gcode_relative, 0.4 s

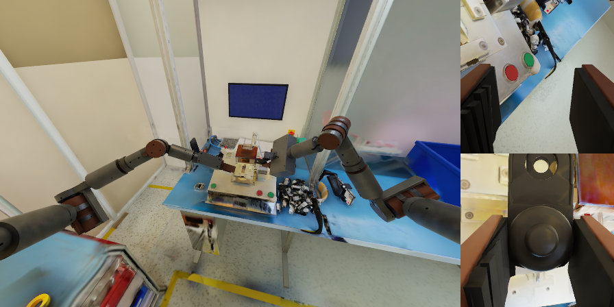R 680 -143 269, 57 42 -70, 82 -21 54, 24. L 645 12 261, 4 -90 -43, -72 -32 61, 30. Base. Head 0 34. Camera 143 2 684, 82 1 -57, 1 -100 -2

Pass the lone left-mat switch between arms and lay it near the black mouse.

T1 G91 G1 X29.8 Y-40.7 Z7.6 A6.4 B8.8 C-27.0 S0.0
T2 G91 G1 X19.2 Y-3.1 Z6.0 A18.2 B-20.9 C-8.8 S29.8
M100 (base) 0.0 0.0 0.1
